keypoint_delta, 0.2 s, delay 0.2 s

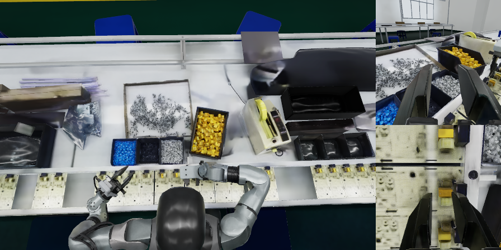R 37 984 125, -34 94 0, -2 -1 100, 21. L -219 871 126, 69 -12 71, 72 -1 -70, 28. Camera 1079, 1 94 34, 100 -1 0

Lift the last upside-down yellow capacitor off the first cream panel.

R498505504501500492501501501 L500500500503500497496500503
